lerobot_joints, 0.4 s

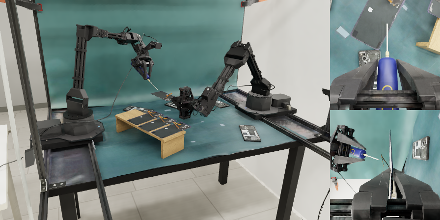R joints 19 41 6 95 -94 47, 48 4 122, 97 24 0, 0 -2 -100, 2. L joints 40 15 -4 -26 90 86, 187 106 207, -44 -17 -88, -68 71 20, 27. Camera -1128 477 553, 88 -31 -36, -33 -94 1
{"right_j1.pos": 19.4, "right_j2.pos": 41.5, "right_j3.pos": 6.3, "right_j4.pos": 95.5, "right_j5.pos": -93.6, "right_j6.pos": 46.9, "right_grip.pos": 3, "left_j1.pos": 39.7, "left_j2.pos": 14.7, "left_j3.pos": -4.4, "left_j4.pos": -26.0, "left_j5.pos": 89.9, "left_j6.pos": 85.9, "left_grip.pos": 44}

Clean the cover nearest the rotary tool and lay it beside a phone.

{"right_j1.pos": 19.4, "right_j2.pos": 41.5, "right_j3.pos": 6.3, "right_j4.pos": 95.5, "right_j5.pos": -93.6, "right_j6.pos": 46.9, "right_grip.pos": 0, "left_j1.pos": 40.3, "left_j2.pos": 14.5, "left_j3.pos": -4.4, "left_j4.pos": -26.8, "left_j5.pos": 89.8, "left_j6.pos": 86.2, "left_grip.pos": 0}
